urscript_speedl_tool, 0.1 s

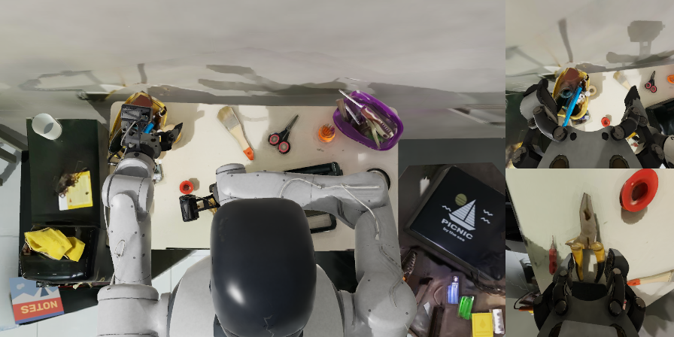R -87 1729 199, -17 98 -3, -20 0 98, 59. L -242 1511 374, 12 57 81, 99 -2 -13, 121. Camera 1758, 0 99 17, 100 0 0

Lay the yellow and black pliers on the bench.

speedl(in_tool([-0.002, 0.002, 0.031, 0.00, 0.00, 0.00]), a=5) # right
rq_move(204) # right
speedl(in_tool([0.000, 0.000, 0.000, 0.00, 0.00, 0.00]), a=5) # left
rq_move(0) # left
